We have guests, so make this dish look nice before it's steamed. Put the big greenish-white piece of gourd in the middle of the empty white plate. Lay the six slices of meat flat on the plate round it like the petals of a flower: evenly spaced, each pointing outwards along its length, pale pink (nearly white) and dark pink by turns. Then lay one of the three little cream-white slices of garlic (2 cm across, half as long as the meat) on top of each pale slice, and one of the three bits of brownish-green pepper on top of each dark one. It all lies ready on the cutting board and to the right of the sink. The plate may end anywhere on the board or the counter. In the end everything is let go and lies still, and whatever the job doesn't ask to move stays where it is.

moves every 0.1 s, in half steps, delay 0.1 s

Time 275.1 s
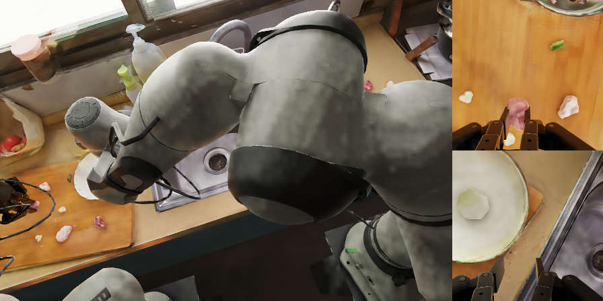C563 R409684330484598511573505568043e513558288 L330685306498600502479497598021e398540254

R642498502495528505500 L602500587509580513490
R645498507497526503500 L602502587509580515490
R642498510497526503500 L598500586506580518490
R637496511497526503500 L598502586503578519490
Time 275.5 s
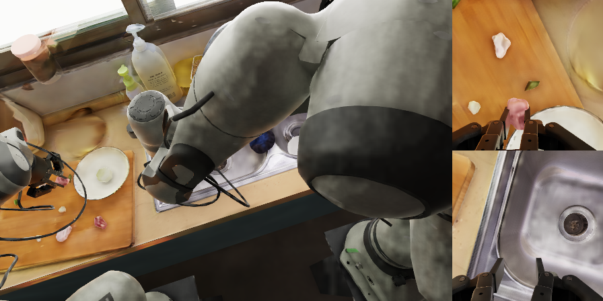C563 R444684331484598511588509548043e530543285 L355684327491599512547493588021e406538254

R637496519497524503500 L579508571502564517490
R637496521498522501500 L560514556501550515490
R634496525498522501500 L528516529502528509490
R633498529498522501500 L511512515501510504490
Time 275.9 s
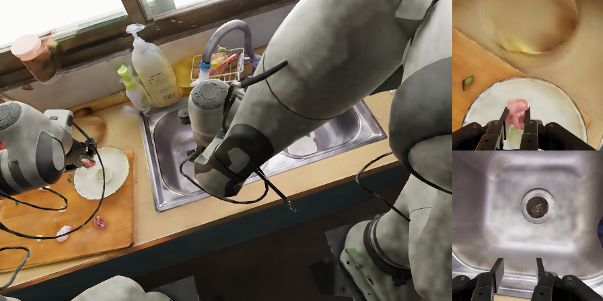C563 R470684335485598511594510532043e543537284 L368685339487598517576498565021e409538257

R631498536498522501500 L495504503
R631496538498522500500
R627496544500520500500
R631496546500520500500
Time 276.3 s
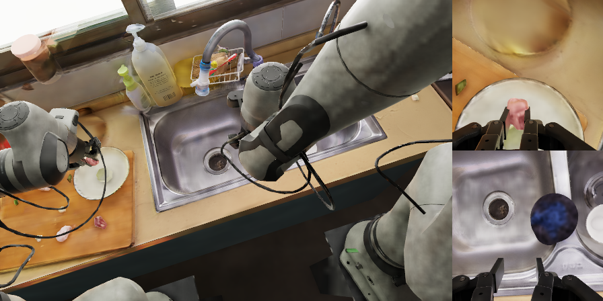C563 R498684343487598512598511514043e557533284 L369686340486597518578499563021e409539259

R629498552500518500500
R626496556500516498500
R623498561501516496500
R623498563501516496500
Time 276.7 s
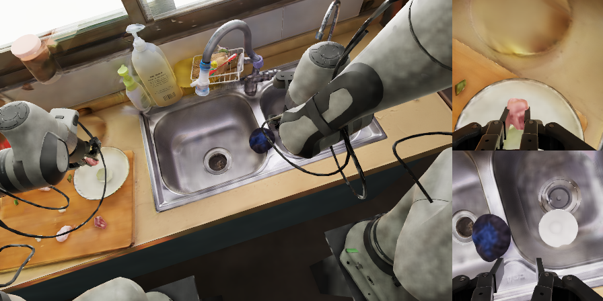C563 R526684354490599513599511499043e568532284 L369686340486597518578499563021e408539259

R623498569501516496500
R622498573501514496500
R621500579501514494500
R618500582501514494500
